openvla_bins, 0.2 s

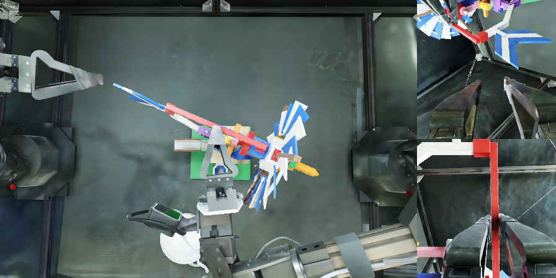R 13 -8 387, -12 -99 10, -1 -10 -99, 7. L -159 -81 345, 82 6 57, -54 -24 81, 25. Camera 694, -2 -9 -100

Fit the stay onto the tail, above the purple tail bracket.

129 128 130 128 125 128 0 128 128 128 128 128 128 106
